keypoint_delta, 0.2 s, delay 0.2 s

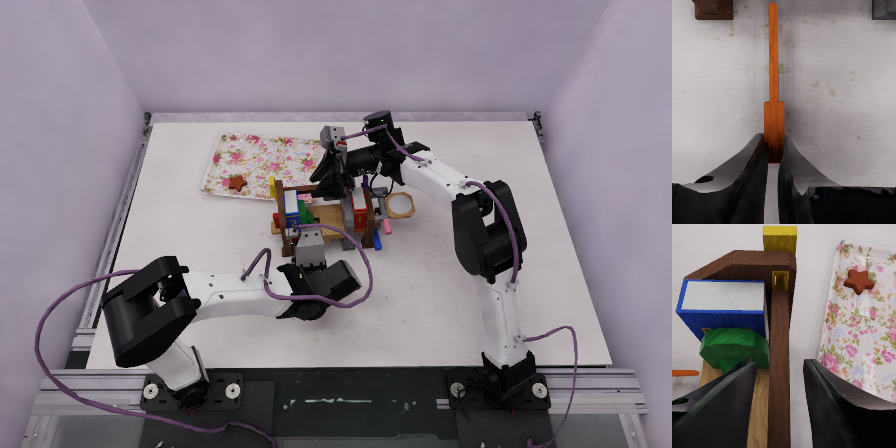R -43 802 601, -96 27 -11, -12 -1 99, 33. L -50 906 409, -7 69 72, 99 -3 12, 14. Camera 952, 0 85 53, 100 0 0

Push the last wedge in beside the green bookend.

R500500500501500496499500504 L498505502481499499508497502
